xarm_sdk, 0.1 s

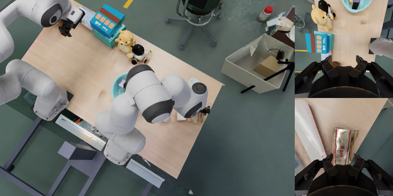R 334 -536 38, -9 -22 -97, 43 -89 17, 75. L 334 240 320, 2 -1 -100, -100 0 -2, 85. Camera -48 -416 1468, 21 12 -97, 51 -86 0
right.set_servo_cartesian([333.7, -535.7, 37.9, 170.3, 10.0, 24.1])
right.set_gripper_position(752)
left.set_servo_cartesian([334.2, 240.0, 319.9, -178.8, -0.5, -90.1])
left.set_gripper_position(849)

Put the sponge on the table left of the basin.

right.set_servo_cartesian([334.1, -523.0, 78.8, 171.7, 8.5, 25.4])
right.set_gripper_position(754)
left.set_servo_cartesian([329.9, 218.4, 310.5, -178.8, -0.6, -82.7])
